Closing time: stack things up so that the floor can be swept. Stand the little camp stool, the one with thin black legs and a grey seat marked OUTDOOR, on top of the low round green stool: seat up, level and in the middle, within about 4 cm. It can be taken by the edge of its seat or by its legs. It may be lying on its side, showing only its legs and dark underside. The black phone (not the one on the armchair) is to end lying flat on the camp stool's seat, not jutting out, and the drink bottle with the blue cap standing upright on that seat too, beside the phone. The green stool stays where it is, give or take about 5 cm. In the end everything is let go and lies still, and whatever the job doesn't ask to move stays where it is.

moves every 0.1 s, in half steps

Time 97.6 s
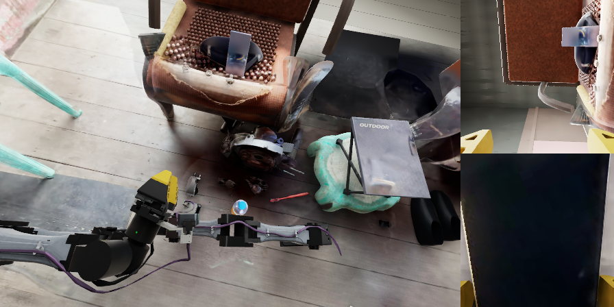C568 R463763266506598521596500473070 L471614283539494592501600506055

R504500498498500498460
R504500498498498498460
R504500498498500498460
R504500498498500498460
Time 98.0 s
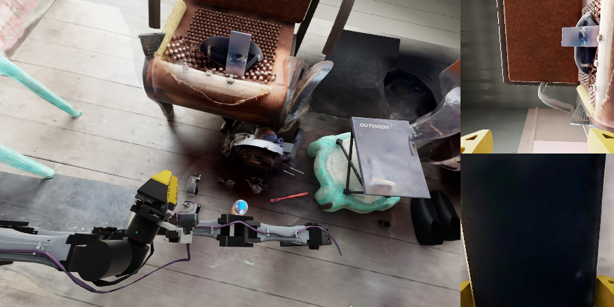C568 R463763266506598521596500473067 L471614283539494592501600506055

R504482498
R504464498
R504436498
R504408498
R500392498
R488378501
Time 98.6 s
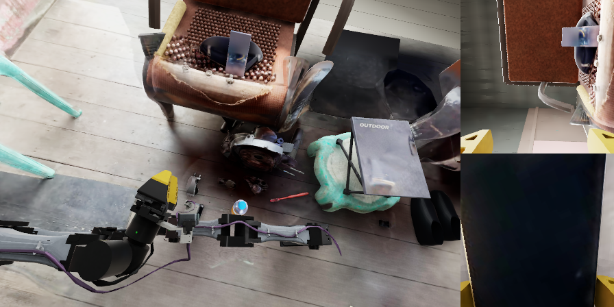C568 R468760265513597519596493473067 L471614283539494592501600506055

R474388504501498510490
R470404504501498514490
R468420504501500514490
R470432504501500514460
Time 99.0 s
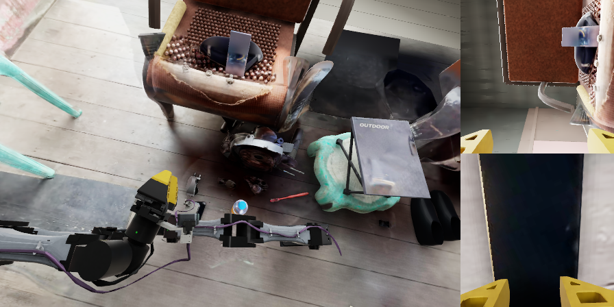C568 R468755265513597519596493473023 L471614283539494592501600506055

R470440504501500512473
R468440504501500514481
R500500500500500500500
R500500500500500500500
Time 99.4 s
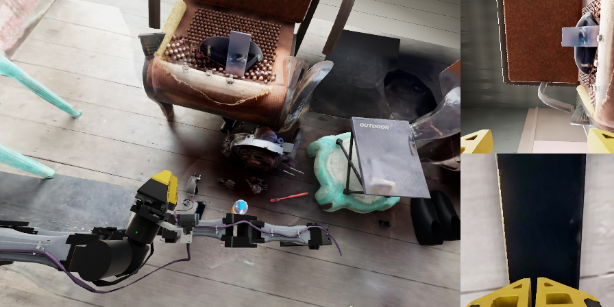C568 R466750265510598519596495473000 L471614283539494592501600506055

R508516499
R508518499
R508518499
R512522503500500496522
R514526505500500498522
R517532507500500498536
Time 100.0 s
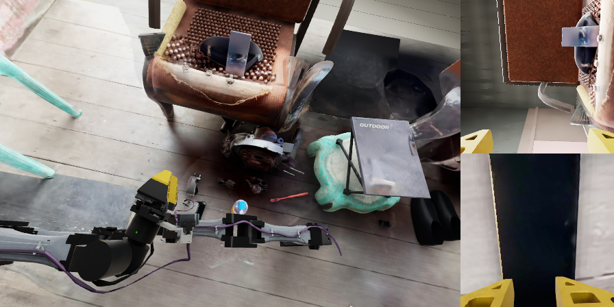C568 R468751265513597519596493473027 L471614283539494592501600506055

R513532507500500502522
R499524508501500508532
R493520511501500512522
R489518513501500512533
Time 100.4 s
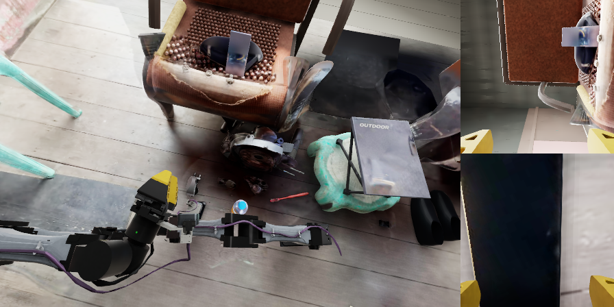C568 R471754265514597519596491473070 L471614283539494592501600506055

R489522513501500512522
R491530515501500510517
R495538516503500510507
R493546515503500508500
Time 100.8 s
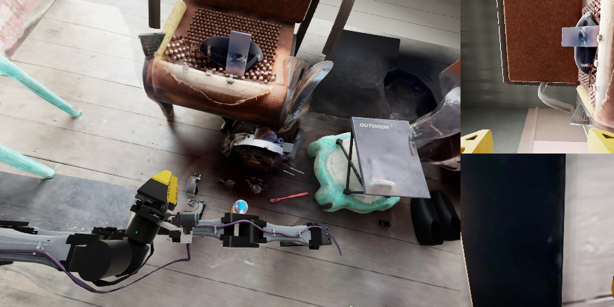C568 R472757265512597519596493473093 L471614283539494592501600506055

R491552515503500508500
R489556513503500508500
R495568512
R503566512
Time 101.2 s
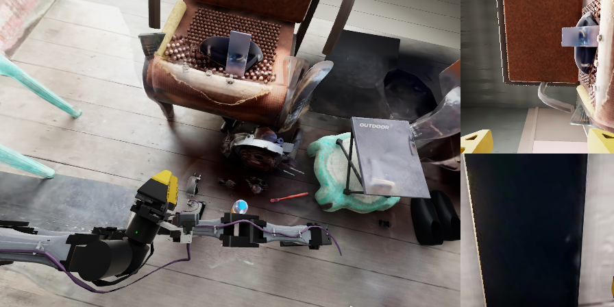C568 R469758265507598519596498473093 L471614283539494592501600506055

R511566511
R515564511
R519564511
R519564511502500494500
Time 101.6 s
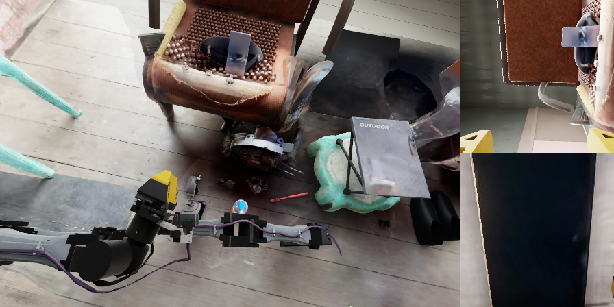C568 R468759266506598519596500473093 L471614283539494592501600506055

R519564511502500494500
R521556511501500492500
R517538509
R513526507
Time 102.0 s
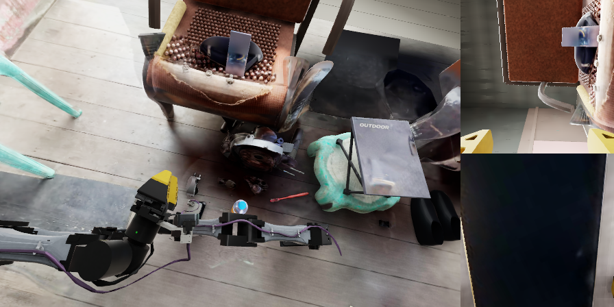C568 R469763266507598519596498473093 L471614283539494592501600506055

R513526507
R513526507
R513526507
R513526507
R513526507
R513526507
R513526507
R513526507
R513526507
R513526507502500496494
R513526507502500496494
R515526507502500496488
R518526505502500494488
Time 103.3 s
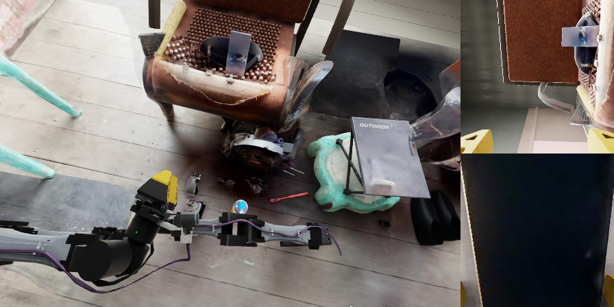C568 R468763266505598519596500473080 L471614283539494592501600506055

R520524505499500492488
R520524503499500492488
R520524503499502492488
R520524503499502492488
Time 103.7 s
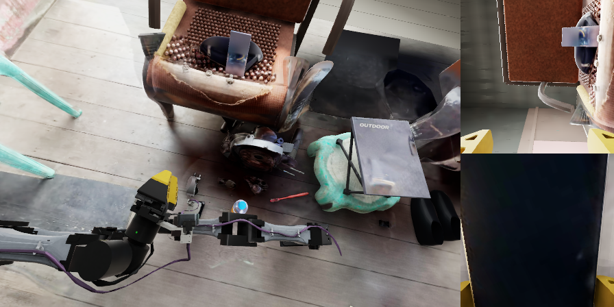C568 R468763267505598520596500474067 L471614283539494592501600506055

R520524501499502492488
R520524501499502492494
R520524501499502492494
R520524501499502492494
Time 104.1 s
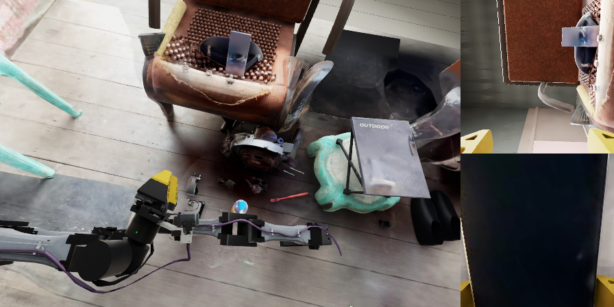C568 R468763267505598520596500474067 L471614283539494592501600506055

R520524501500502494504
R520524501499502492500
R520524501499502492500
R520524501499502492500
R520524501499502492500
R520524501499502492500
R520524501499502492500
R520524501499502492500
R520524501500502494500
R520524501499502492500
R520524501499502492500
R520524501499502492500
R518512501499502492500
R516502501499502492500
R514490501499502492500
R514480501499502492500
R514458501499502492500
R516438501499502492500
R518422501499502492500
R518404501500502494500
R512406499
R502408498
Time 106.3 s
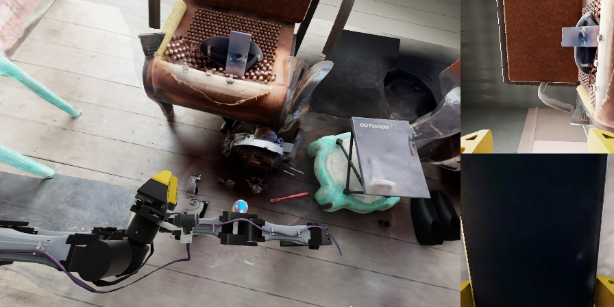C568 R472762267512597519596494473067 L471614283539494592501600506055

R488410497
R482412497501500508500
R480412497501500508500
R478416498501500510500
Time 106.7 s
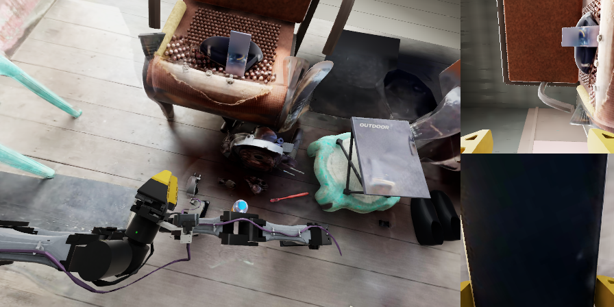C568 R473759267514597519596492473067 L471614283539494592501600506055

R476428498501500510500
R476446498501500510500
R482468497501500508500
R486488497
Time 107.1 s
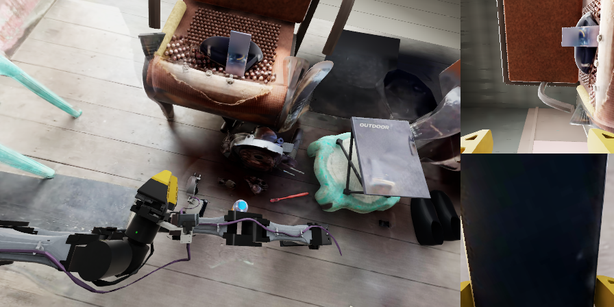C568 R471752267511598519596495473067 L471614283539494592501600506055

R490496497
R490498499
R492498499
R492500501
R496502500
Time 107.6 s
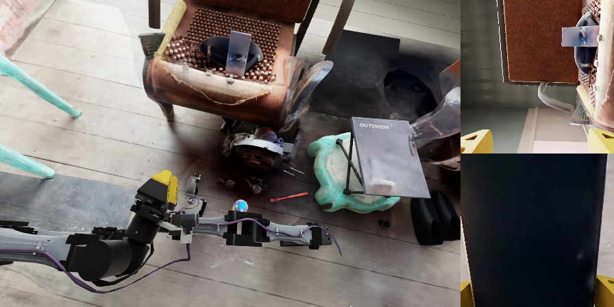C568 R471751267510598519596496473067 L471614283539494592501600506055

R496500500
R496502500
R496502500
R496502500
R496502500
R496500500
R496502500
R496502500
hold
R502482496502498504500
R509464491502494506500
R523434490507490510500
R533412486509486511500
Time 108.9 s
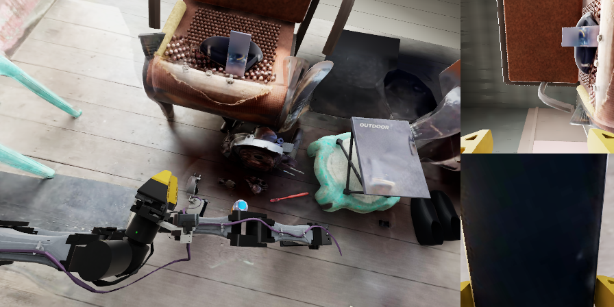C568 R473745267506598520596499473067 L471614283539494592501600506055

R539390485511482515500
R541380489515478517500
R550380498517478517500
R555382508519478517500
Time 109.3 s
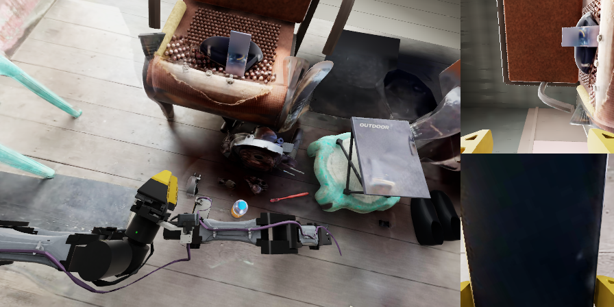C568 R479723264494597523598511481067 L471614283539494592501600506055

R561388518519478515500
R564390526519478513500
R567394533519480513500
R573398543519482511500
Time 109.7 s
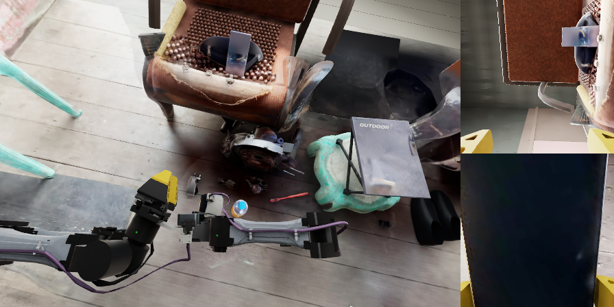C568 R488701265478594528596525491067 L471614283539494592501600506055

R584406550521484507500
R591410562520486503500
R595420569520488499500
R597426571518488497500
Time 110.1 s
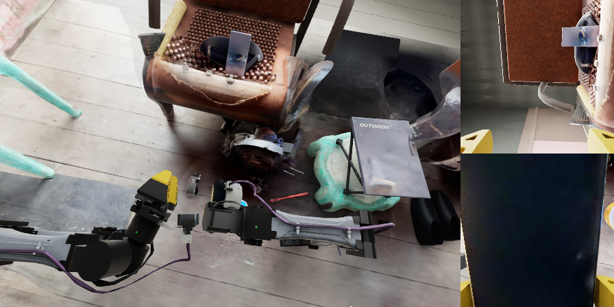C568 R501682274468589532594535497067 L471614283539494592501600506055

R601436573516490495500
R603442573514488495500
R607452571512488493500
R605458567508486493500
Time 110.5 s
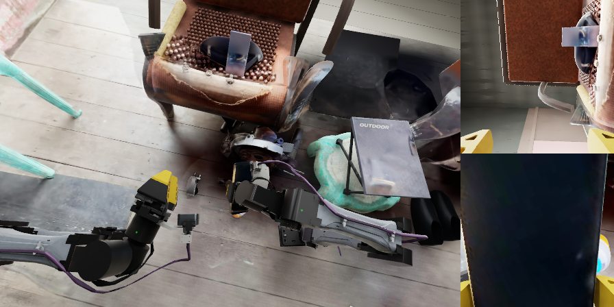C568 R518667287465585540592539498067 L471614283539494592501600506055

R605470561503486492500
R602476559501484490500
R602480555499484490500
R602480553499482492500
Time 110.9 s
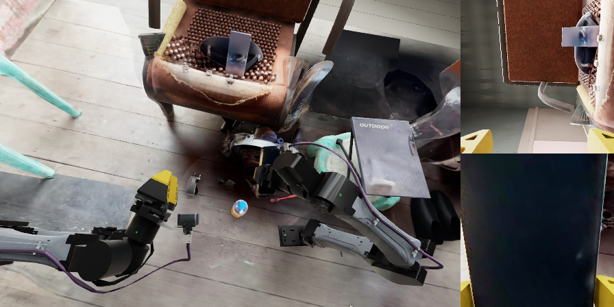C568 R539662299470586542593536495067 L471614283539494592501600506055

R602480549500480494500
R601482545500478496500
R603490541498476496500
R603498537496476494500
